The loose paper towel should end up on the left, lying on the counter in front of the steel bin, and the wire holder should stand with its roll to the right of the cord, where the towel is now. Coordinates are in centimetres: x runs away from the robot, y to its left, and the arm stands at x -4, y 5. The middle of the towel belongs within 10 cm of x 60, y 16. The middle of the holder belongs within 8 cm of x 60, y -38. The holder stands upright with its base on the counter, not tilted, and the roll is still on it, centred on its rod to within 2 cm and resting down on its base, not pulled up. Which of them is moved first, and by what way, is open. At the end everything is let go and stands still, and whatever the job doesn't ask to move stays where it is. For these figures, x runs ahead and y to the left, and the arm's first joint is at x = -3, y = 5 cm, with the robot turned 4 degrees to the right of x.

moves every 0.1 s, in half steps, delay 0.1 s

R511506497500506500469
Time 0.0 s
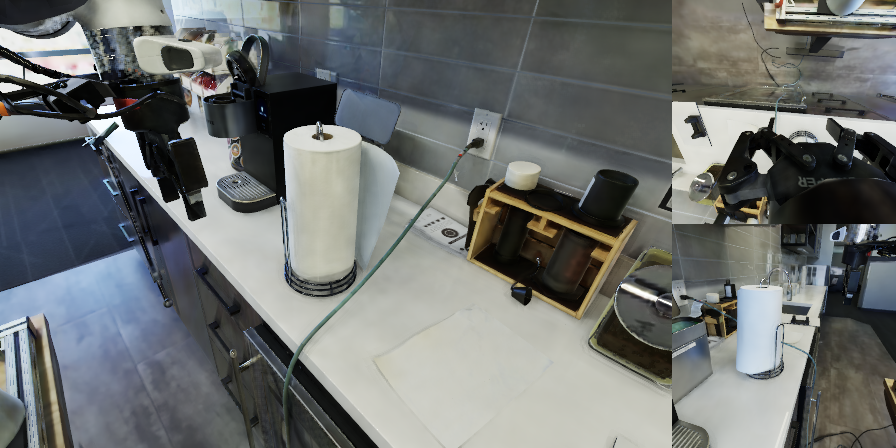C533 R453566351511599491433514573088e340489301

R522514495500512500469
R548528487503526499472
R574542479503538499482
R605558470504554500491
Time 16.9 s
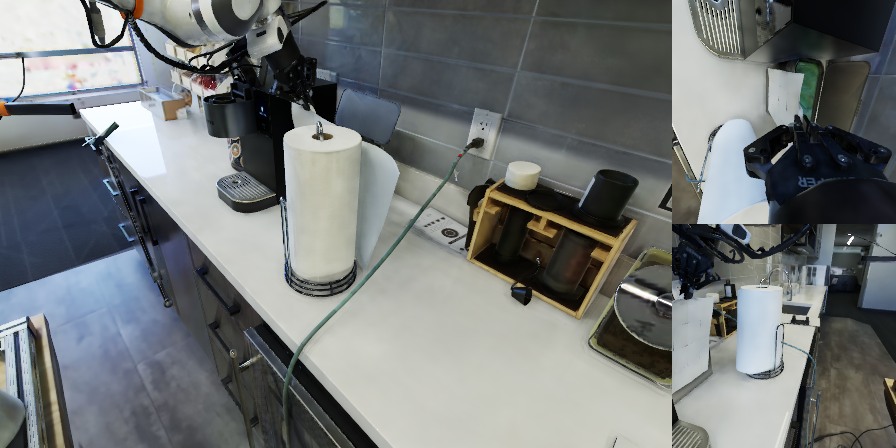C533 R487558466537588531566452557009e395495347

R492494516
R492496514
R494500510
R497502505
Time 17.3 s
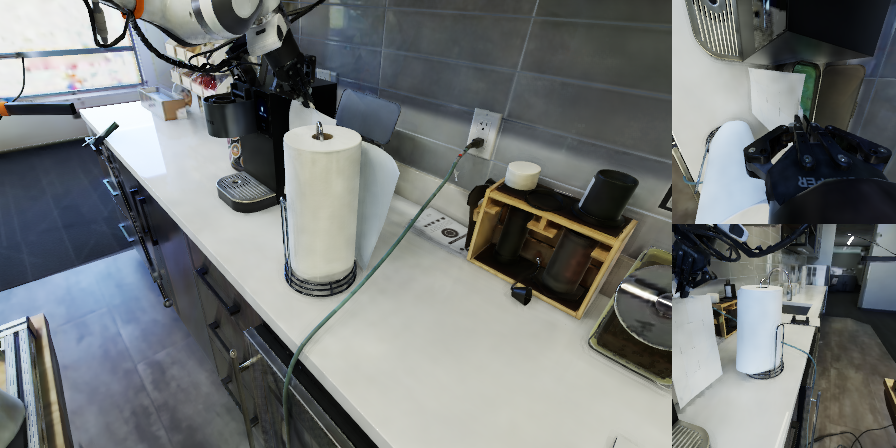C533 R487557468537587532565451557009e396495348

hold
hold
hold
hold
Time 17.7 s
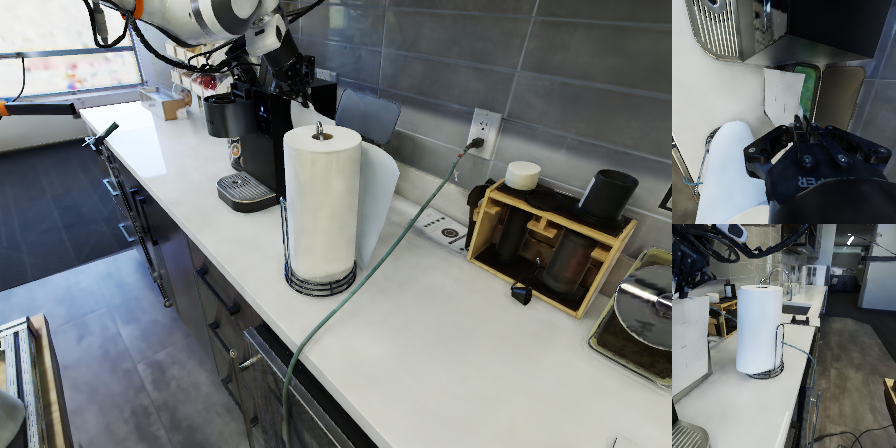C533 R486557468538587532565451557009e396496348

R487508490
R475518480499500502491
R452536459497500505491
R431548440496500507491
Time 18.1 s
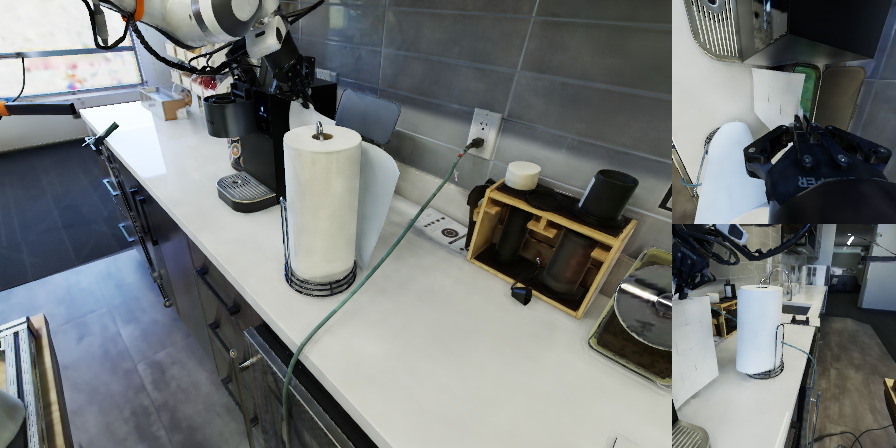C533 R486559468537587532565450558009e395495348

R414562422495502509491
R406570408493502508491
R406582401493502508491
R409592400494504506491
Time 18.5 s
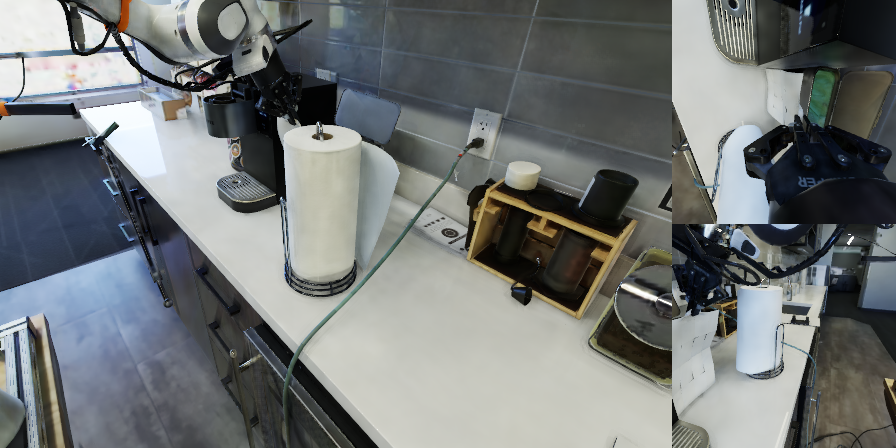C533 R477568463534589531566454559009e391492345

R413598400494504506491
R415600401494504506491
R420602405496504507491
R423602407496504507491
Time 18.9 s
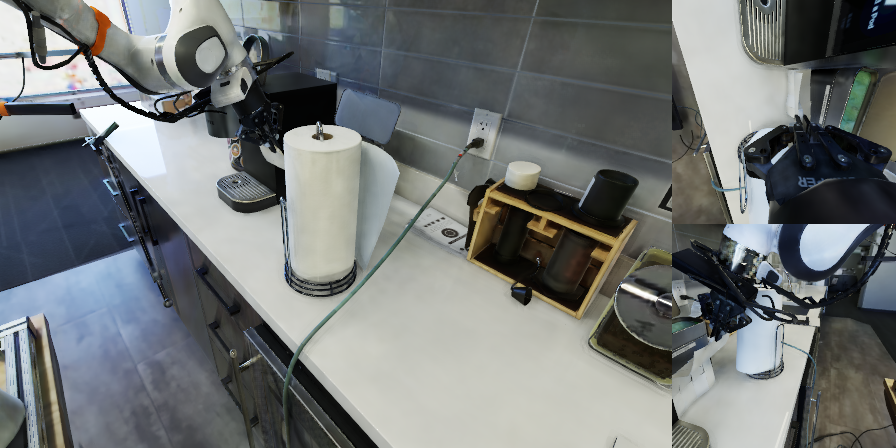C533 R466583454532591528568458561009e385489341

R427604411494502506491
R431604413494502506491
R433606417494502506491
R435606418493502503491
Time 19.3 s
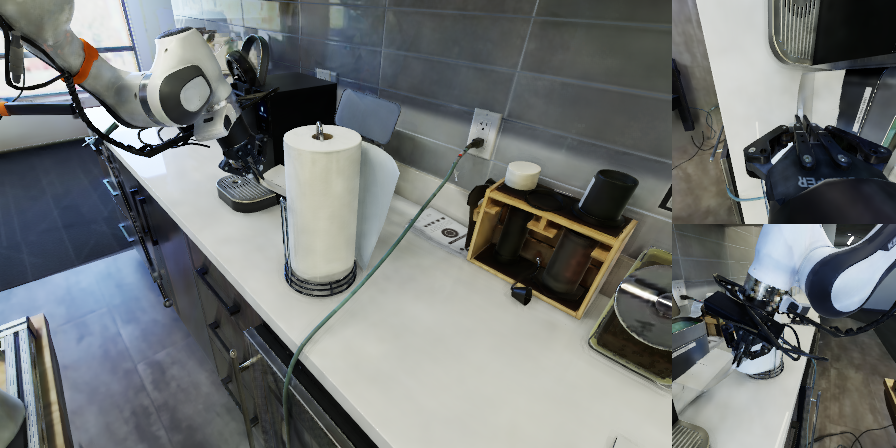C533 R456600445528593526569462561009e383488340

R432604419492502505491
R429602420494502506491
R427590423493502508491
R430580427493502508491
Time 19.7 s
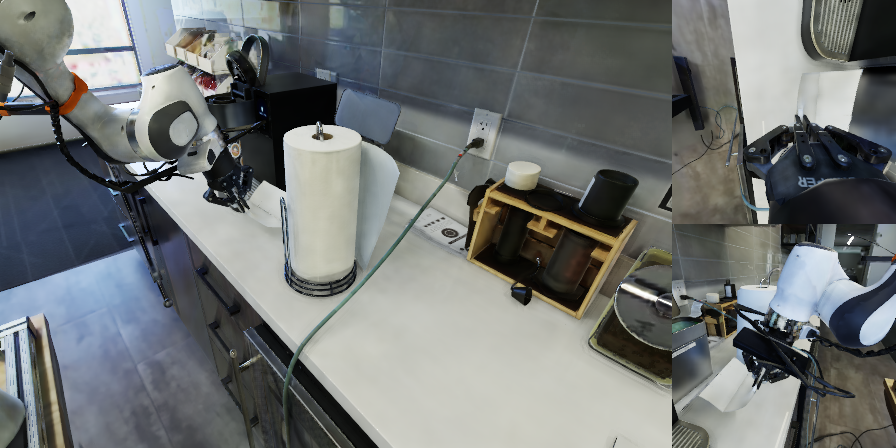C533 R447615436526594523570466562009e383489340

R437564434493502508491
R445552441494502506491
R455538451495502504491
R465528458
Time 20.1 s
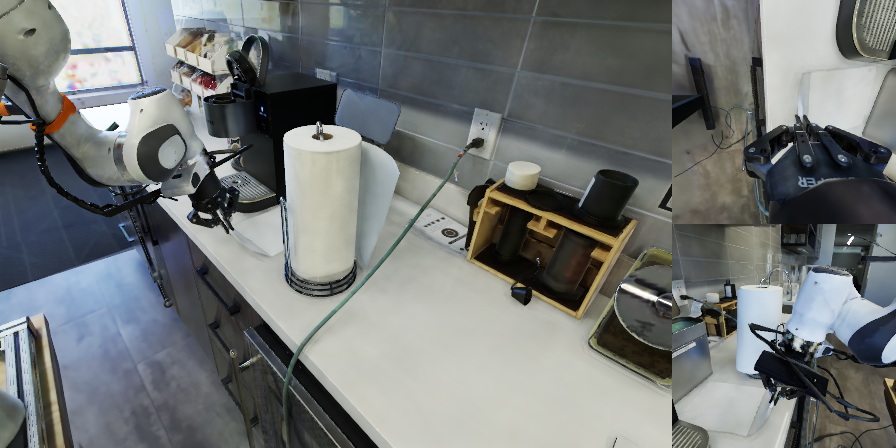C533 R439624429522596520572471563009e384489340

R476518467
R485510475
R490504478
R491502480
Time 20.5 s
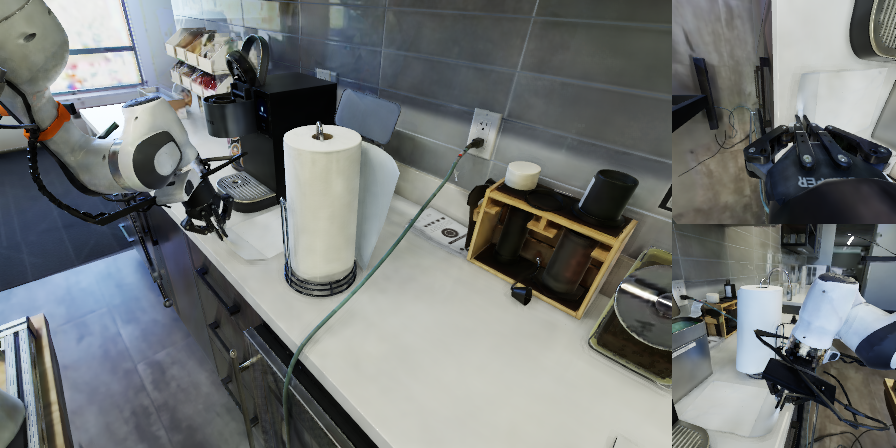C533 R436627426521596519572472563008e383489340

R491502480
R491502480
R493500481
R495498485
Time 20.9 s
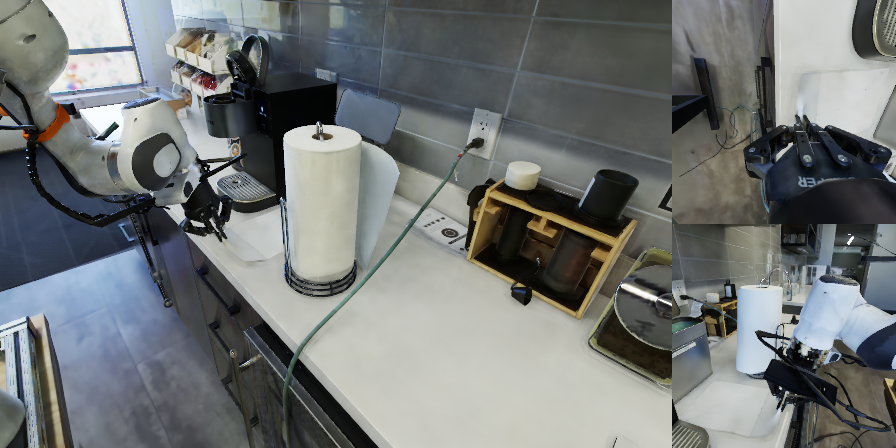C533 R436628425521596519572472563008e383489340

R499494490
R501494494
R501494498
hold
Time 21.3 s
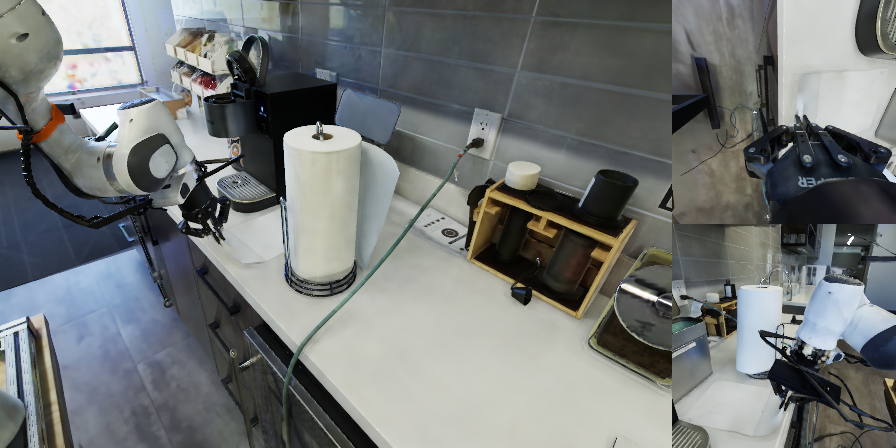C533 R435627424522596518572472563008e382488339

hold
hold
hold
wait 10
R500504500499500502516
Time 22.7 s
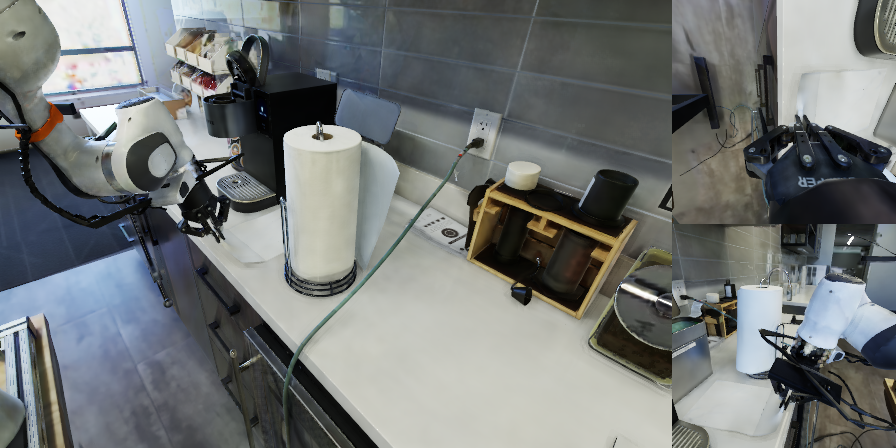C533 R435627424522596519572471563008e382488339

R500504500499500502516
R502504501499500502515
R502502501499500502507
hold
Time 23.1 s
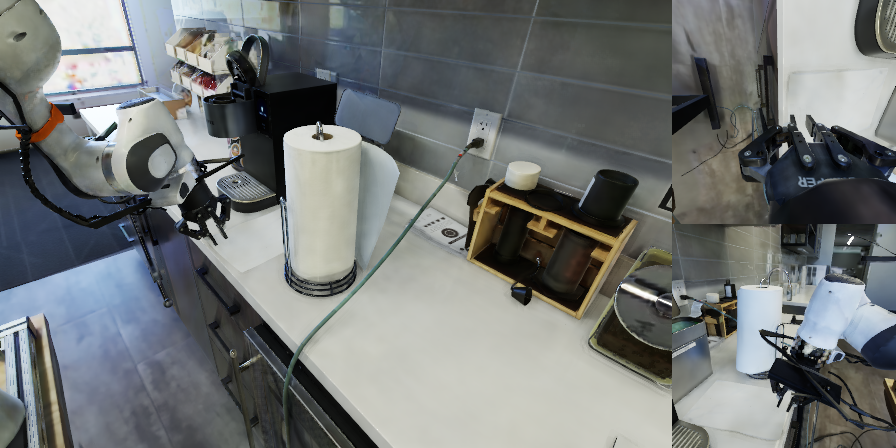C533 R435627424521596518573472562024e382488339

hold
hold
hold
hold
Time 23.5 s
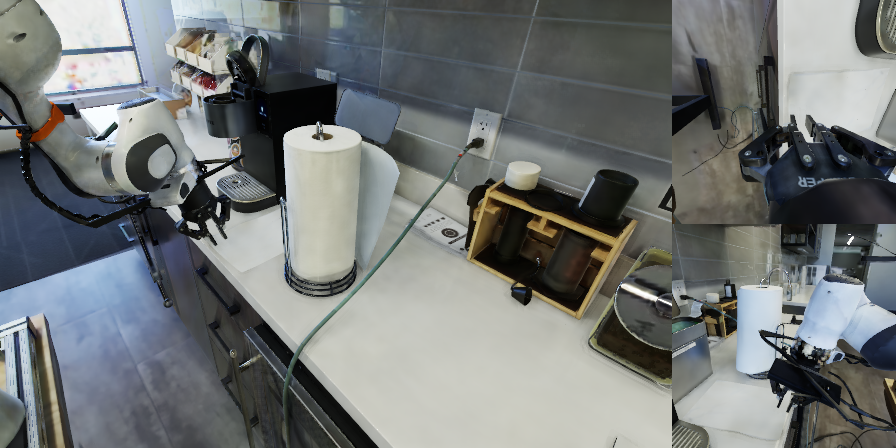C533 R435627424521596518573472563024e382488339

hold
hold
R499486497498496499524
R498470496499494497524
